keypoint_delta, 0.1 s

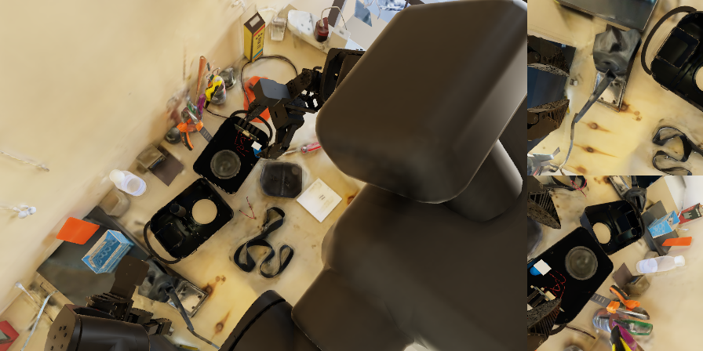R -38 925 280, -63 72 -28, -26 14 95, 95. L -245 925 -145, 18 98 -10, 94 -20 -28, 35. Camera 1063, 0 98 20, 100 0 0

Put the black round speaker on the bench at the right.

R493502495503501497500501496 L497501500496499497506498496
